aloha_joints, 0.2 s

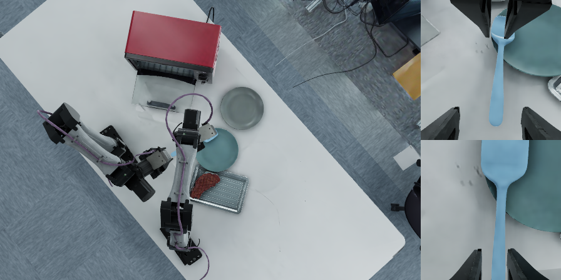R joints 48 119 99 -69 -1 53, 269 73 101, 1 3 -100, -9 -100 -3, 18. L joints -80 60 32 -49 -51 -73, 158 83 129, 79 -1 -61, -2 -100 -1, 44. Camera 286 -36 1358, 3 6 -100, 81 -58 0
[-1.394, 1.043, 0.553, -0.848, -0.887, -1.266, 0.49, 0.839, 2.073, 1.733, -1.200, -0.016, 0.925, 0.20]

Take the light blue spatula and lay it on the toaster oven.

[-1.437, 1.075, 0.531, -0.813, -0.940, -1.314, 0.49, 0.847, 2.096, 1.709, -1.227, -0.060, 0.959, 0.29]
